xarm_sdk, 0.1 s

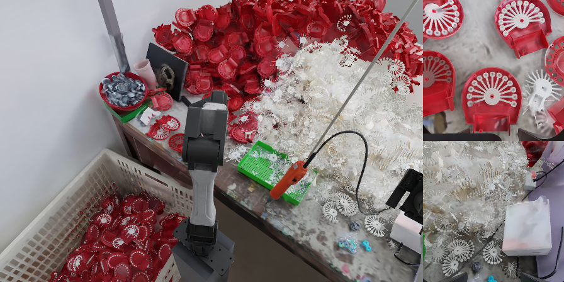R 340 -196 658, 72 2 -69, 3 -100 0, 74. L 315 420 465, 17 43 -89, 93 -36 1, 66. Camera -202 7 1302, 49 39 -78, 62 -78 0
right.set_servo_cartesian([339.8, -196.5, 658.1, 179.8, -46.4, 1.8])
right.set_gripper_position(850)
left.set_servo_cartesian([314.5, 420.5, 465.0, 179.2, -27.7, 69.5])
left.set_gripper_position(763)

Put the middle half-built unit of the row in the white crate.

right.set_servo_cartesian([339.7, -196.5, 658.0, 179.8, -46.4, 1.8])
left.set_servo_cartesian([313.2, 420.8, 460.2, 179.4, -26.5, 68.5])
left.set_gripper_position(779)
